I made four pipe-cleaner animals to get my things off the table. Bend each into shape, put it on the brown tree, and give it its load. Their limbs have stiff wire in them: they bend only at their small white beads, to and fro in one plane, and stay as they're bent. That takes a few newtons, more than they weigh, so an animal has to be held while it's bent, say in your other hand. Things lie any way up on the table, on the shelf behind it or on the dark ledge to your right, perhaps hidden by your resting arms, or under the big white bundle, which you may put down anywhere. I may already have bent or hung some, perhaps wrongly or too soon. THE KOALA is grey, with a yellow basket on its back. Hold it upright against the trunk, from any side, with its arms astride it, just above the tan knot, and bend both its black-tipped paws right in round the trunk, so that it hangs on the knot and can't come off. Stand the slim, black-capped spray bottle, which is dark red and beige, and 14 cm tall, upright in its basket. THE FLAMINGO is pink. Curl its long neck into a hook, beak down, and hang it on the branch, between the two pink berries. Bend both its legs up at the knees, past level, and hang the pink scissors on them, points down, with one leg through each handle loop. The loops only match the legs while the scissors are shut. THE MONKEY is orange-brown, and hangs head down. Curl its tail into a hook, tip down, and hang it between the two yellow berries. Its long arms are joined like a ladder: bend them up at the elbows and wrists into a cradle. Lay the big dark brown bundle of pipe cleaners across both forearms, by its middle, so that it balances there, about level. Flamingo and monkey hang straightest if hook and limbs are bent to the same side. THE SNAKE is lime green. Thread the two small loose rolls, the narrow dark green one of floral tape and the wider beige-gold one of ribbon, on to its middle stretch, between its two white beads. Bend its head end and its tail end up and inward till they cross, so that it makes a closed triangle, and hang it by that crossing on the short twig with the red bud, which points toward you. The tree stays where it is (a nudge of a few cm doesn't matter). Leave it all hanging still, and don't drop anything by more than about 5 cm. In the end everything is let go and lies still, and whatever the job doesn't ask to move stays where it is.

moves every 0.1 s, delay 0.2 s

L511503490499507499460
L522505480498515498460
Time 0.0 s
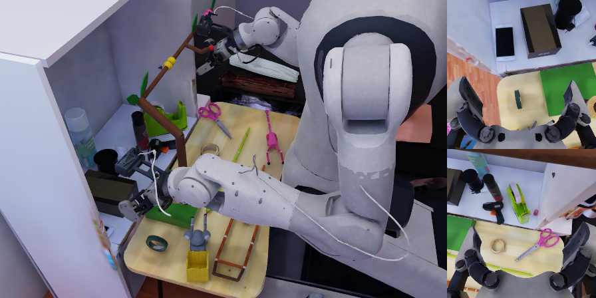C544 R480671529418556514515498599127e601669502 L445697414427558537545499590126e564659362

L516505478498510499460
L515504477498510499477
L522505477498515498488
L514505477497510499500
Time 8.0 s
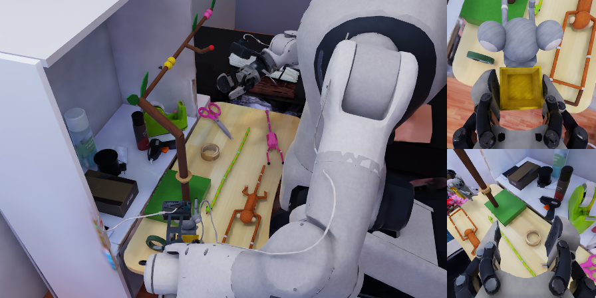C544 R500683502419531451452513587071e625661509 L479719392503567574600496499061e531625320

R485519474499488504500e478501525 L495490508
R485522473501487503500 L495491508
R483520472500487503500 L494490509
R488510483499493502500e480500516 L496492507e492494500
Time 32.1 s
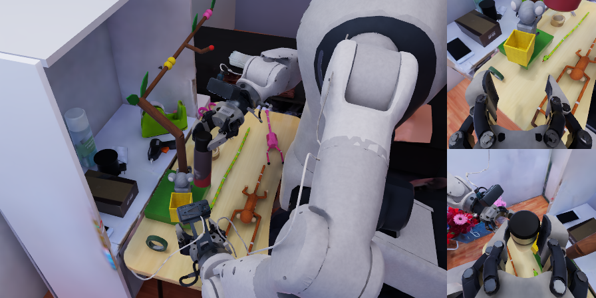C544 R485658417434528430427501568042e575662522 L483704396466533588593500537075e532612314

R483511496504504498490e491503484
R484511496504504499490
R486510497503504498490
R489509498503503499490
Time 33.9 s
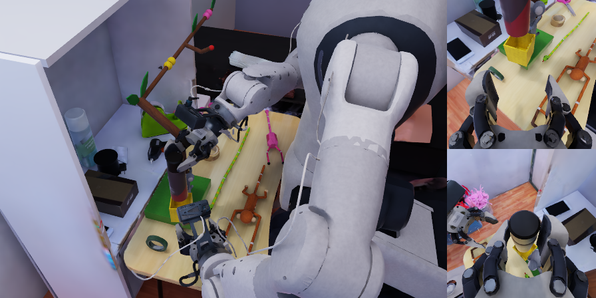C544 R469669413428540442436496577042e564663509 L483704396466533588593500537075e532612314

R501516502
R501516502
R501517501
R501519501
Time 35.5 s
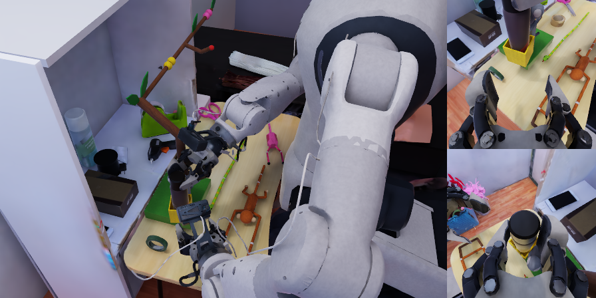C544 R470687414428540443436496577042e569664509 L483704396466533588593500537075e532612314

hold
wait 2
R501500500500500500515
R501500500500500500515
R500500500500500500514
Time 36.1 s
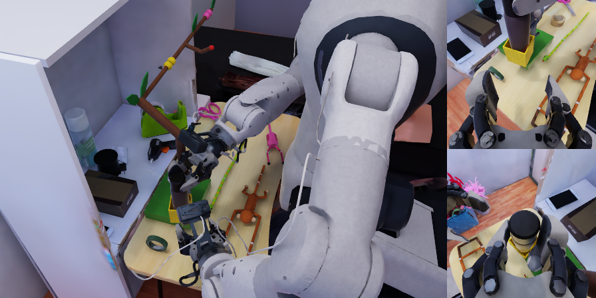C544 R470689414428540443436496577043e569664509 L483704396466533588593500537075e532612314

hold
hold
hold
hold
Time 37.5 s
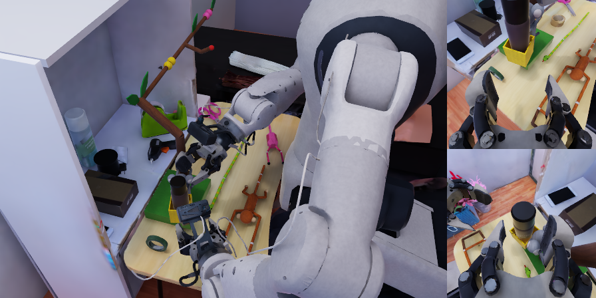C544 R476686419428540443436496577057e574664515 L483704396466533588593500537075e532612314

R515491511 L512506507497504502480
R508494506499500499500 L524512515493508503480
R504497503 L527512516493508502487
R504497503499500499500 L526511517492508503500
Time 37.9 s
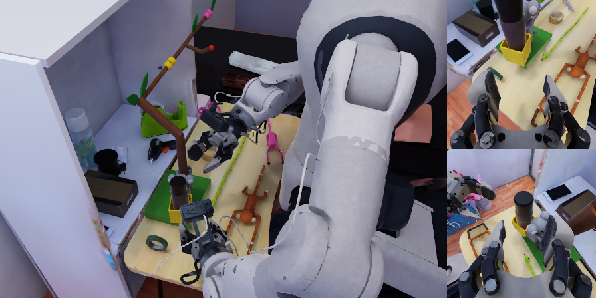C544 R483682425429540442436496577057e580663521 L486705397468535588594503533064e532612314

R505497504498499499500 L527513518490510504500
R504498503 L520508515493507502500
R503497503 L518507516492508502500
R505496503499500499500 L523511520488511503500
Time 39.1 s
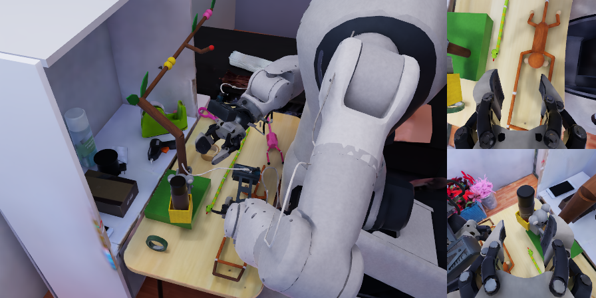C544 R488679429431540440435501576057e584661526 L513721419496570571598518488056e529621319

R502498502 L511507518494505502500e501518511
R502498501 L510507515495504501500e502516510
R502498501 L508505513497503500500
R502498501 L506505510497503500500
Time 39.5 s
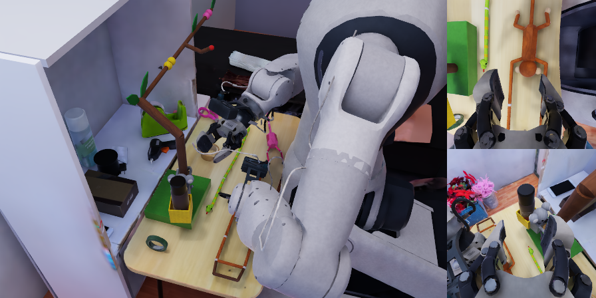C544 R489679430432540439434502575057e584661527 L518725426500578563596518477056e528628324

R501498501 L503505507497502501500
R501499501 L503504506498502501500
L504504504498502501500
R501499501499500499500 L503504504498502501500
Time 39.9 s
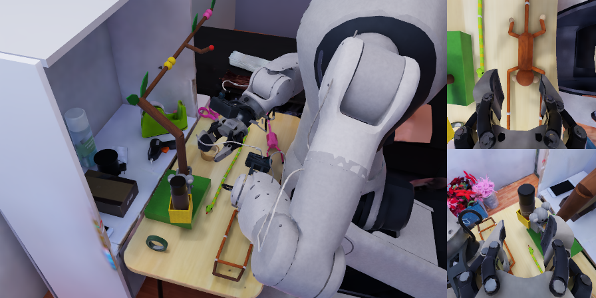C544 R489678430432540439434502575057e585661528 L520726430502580560595518473056e528632327

L503504504498502500500
L502504504498501500500
L501503502
hold
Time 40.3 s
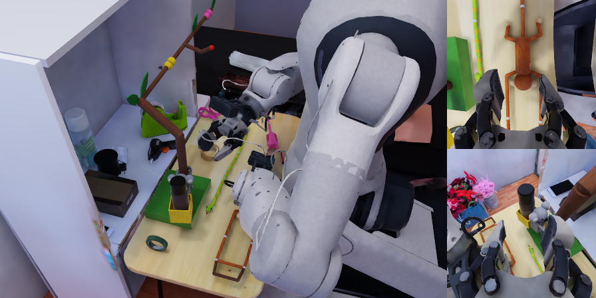C544 R489678430432540439434502575057e585661528 L522727432503581558594518470056e527634329

hold
hold
hold
hold
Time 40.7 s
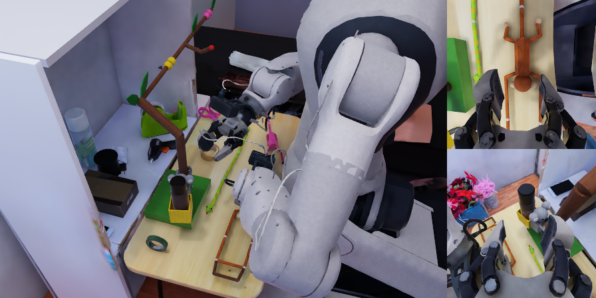C544 R490678430432540439434503575057e585661528 L522728432503582558594518470056e527635330

hold
L501511507499500498500
L502521513498500497500
L501519511
L500515508
L501514508500500499500
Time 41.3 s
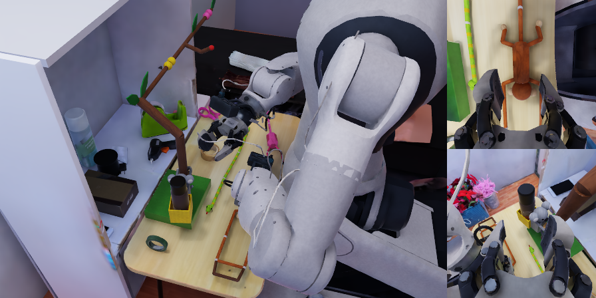C544 R490678430432540439434503575057e585661528 L522733435505583556594515469056e527638334

L502512509
L501509506
L500507505
L500506504
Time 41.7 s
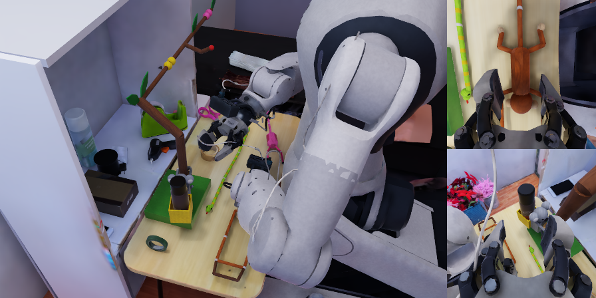C544 R490678430432540439434503575057e585661528 L523738438506583556594514470056e527642338

L501506504
L501506504
L501506505
L500505504
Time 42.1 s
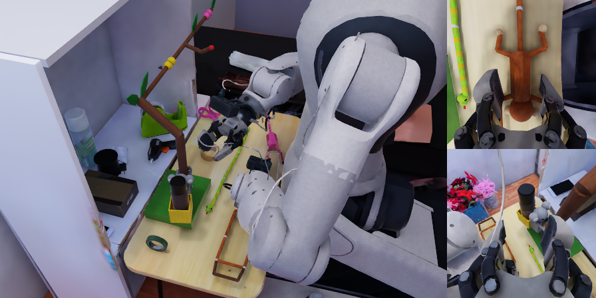C544 R490678430432540439434503575057e585661528 L523740440506583556594514470056e527644341

L500502502500500499460
L500500501500500500460
L500500501500500500460
L500500501500500500468
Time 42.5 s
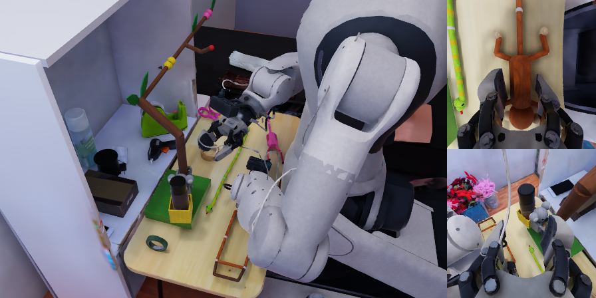C544 R490678430432540439434503575057e585661528 L523742441506583556594513470038e527645342

L500500500500500500468
L500500500500500500468
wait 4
R504502515504498503474 L500493500
R507505529509497506474 L500487500
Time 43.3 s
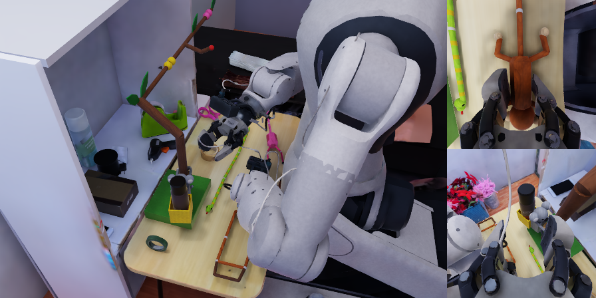C544 R490678430432540439434503575057e586660529 L523742441506583556594513470033e527645342

R506506537511498508483 L499483500
R506504535510497509500 L499483500
R507506536510497509500 L499482500500499500490
R508507535510498508500 L499482501
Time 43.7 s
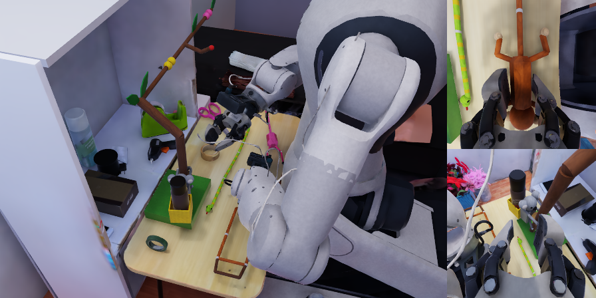C544 R492680441431541441431489572032e590655537 L524738441507583555594513469033e527643340

R508508534510498508500 L495484501499496499490
R509509533511498509500 L491487500497494498490
R507509528510499508500 L490490501498494498490
R508510527510499508500 L490489501498494498490
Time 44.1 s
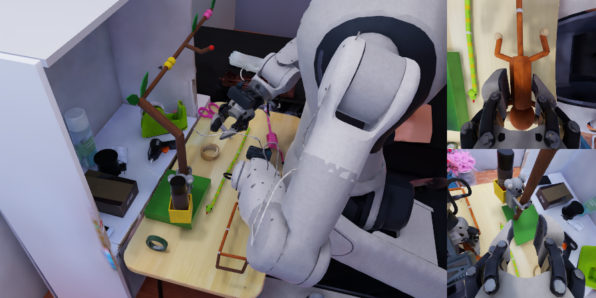C544 R495682455427540444432469566031e596646546 L523732441506584554596511473033e526642339

R510512530511499510500 L489487500497492498490
R509512523508499507500e515488506 L491488501498494499490
R509515523509499508500e514490504 L491487501498493499490
R508515528512499512500 L490485500496491498490
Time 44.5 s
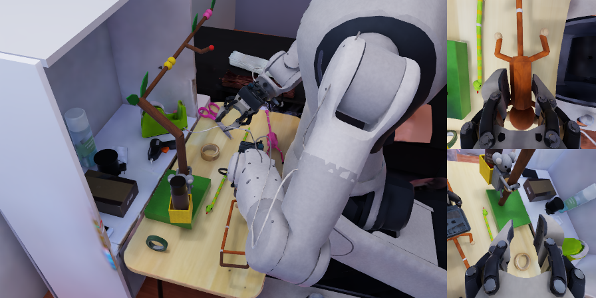C544 R498686467423538449436451560031e602639552 L520727441504586551598506482033e526642339

R510522530514500513500 L488481502496489497490
R510523526513499513500 L487479503497488497490
R509526521513499512500 L485477504497488498490
R507526519514500512500 L485477504497488498490
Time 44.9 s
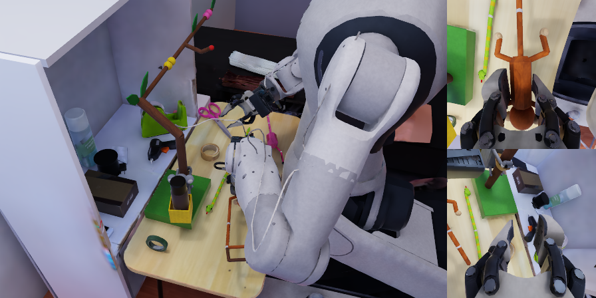C544 R501691477417531454447431549031e606635553 L516722441501589546600502495033e526642339

R506527510513499511500 L485476505497487498490
R503526505512499509500 L486477503497487498490e502506508
R502519503509500506500 L489482504498491499490e502506507
R499515499507500504500 L493486503499493499490
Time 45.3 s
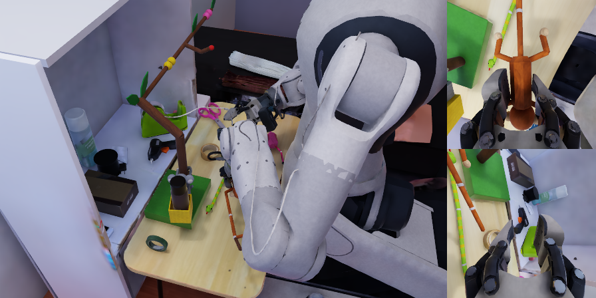C544 R503700483412524458460414533031e608638551 L511714441496592539599498514033e525643341

R497512495505500503500 L494489502499493499490
R496510494504500503500 L493489502499494499490
R496508496504500503500 L495490502499496499490
R496507497504500502500 L495491502500496500490
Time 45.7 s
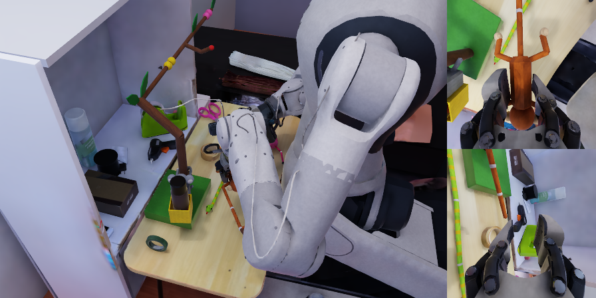C544 R502706483411523461466409524031e607642548 L508709441494593536597497525033e526644343

R497506497503500502500 L495492503500496500490
R497505496503500502500 L496493502499497500490e489495503
R497506496503500501500 L496493502499497500490e487494502
R498504497 L496495500
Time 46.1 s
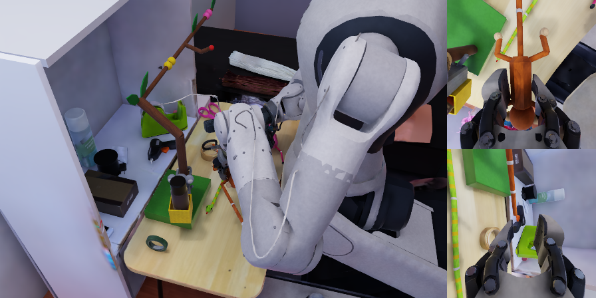C544 R501709482410522462469407520031e606645546 L506706442493594534595496530033e525644344

R499502498 L499498499
L500499499
hold
hold
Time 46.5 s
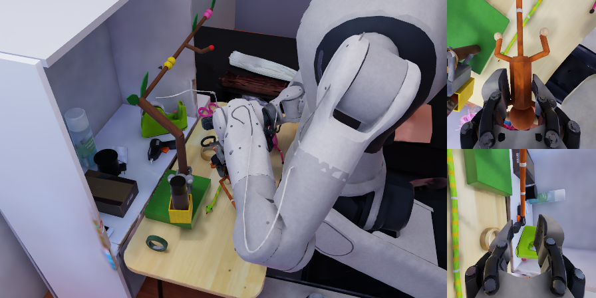C544 R500710481410522462469407518031e605647545 L505704442492594534595497532033e522643345

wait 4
R488505494500501502500
R477509487499501503500
R473508486
R475506490
R485503495500500500469 Le494495499
R494500499500500500469 Le494495499
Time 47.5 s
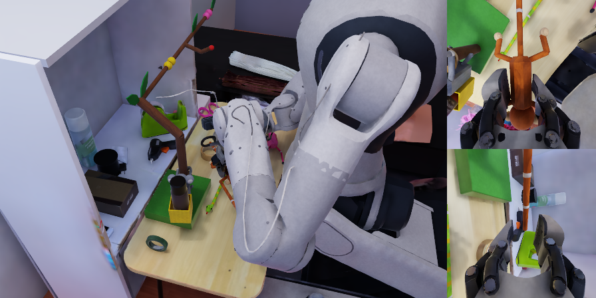C544 R492713476409520463472406519031e600652540 L505704442492594534595497532033e521643345

R500500501500500500482
R500500500500500500494
R500500500500500500494
R500500500499500500494
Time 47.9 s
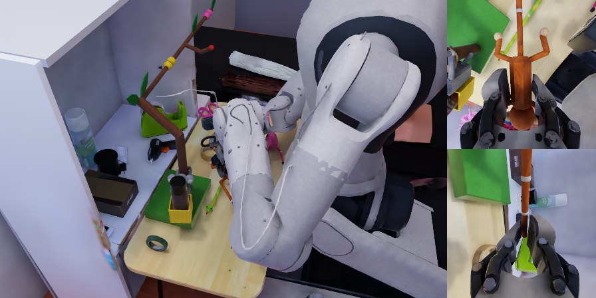C544 R490713475409520463472406519008e598654538 L505704442492594533595497532033e520642344

R501502500492502497494 L500501501502499500490
R501503499485504493494 L500501500
R502504498483504492494 L501502499503499500490
R502504498483504493494 L500502499503499501490
R502504497483505493494 L500502499503499501490
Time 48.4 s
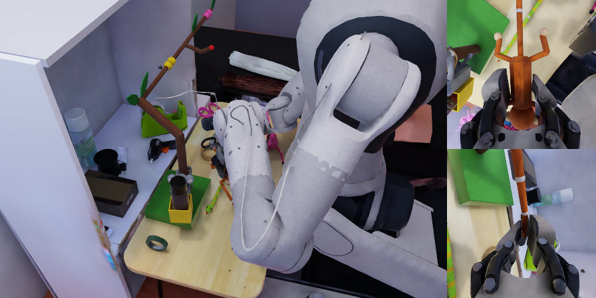C544 R490714475409520463467411533008e599655538 L505705442491593535594496533033e521642343

R502504498483505492494 L500502500503499501490e500495493
R503503497483504492494 L500502500504499500490e500495493
R503503497483504493494 L500502499504500501490
R503503496483505493494 L500502499503500501490
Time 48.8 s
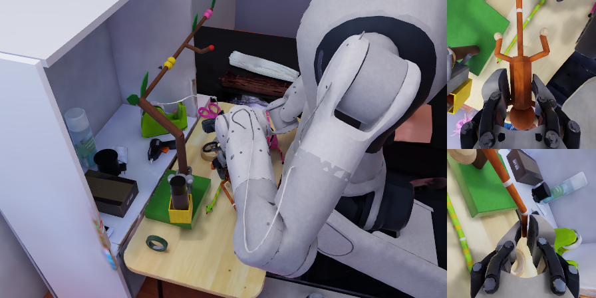C544 R490715475409521464461427556008e600656536 L505706442490592539594496534033e522641341

R503503496483505492494 L500502499503500501490
R503503496482504492494 L500502500503499501490
R503502496482504493494 L500502500503499501490
R503502496483505493494 L500501499503499501490
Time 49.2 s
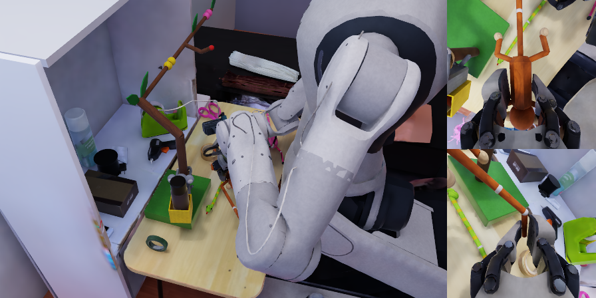C544 R491716474409522465458448574008e602657534 L505706442489590542594495534033e523640339

R503502496483505493494 L499501499504500501490
R502501496483505492494 L499501500504500501490
R502501496483505492494 L499502500503499500490
R503500496482505493494e509504490 L500502499503499500490
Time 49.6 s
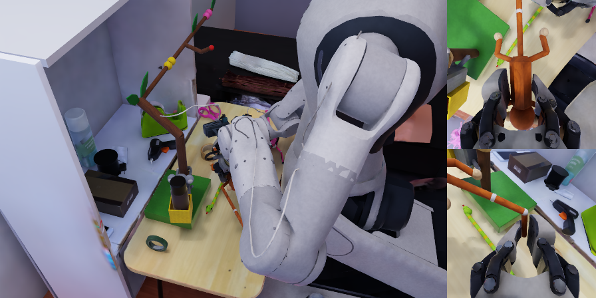C544 R492717472409523465460473587008e604658531 L506707442488588546594495534033e524639337

R503500496482505493494e510504489 L500502499503499501490
R502500496483505493494 L499502499503499501490
R502499496483505493494 L499502499503499501490
R502500496482505493494 L499502499503499501490
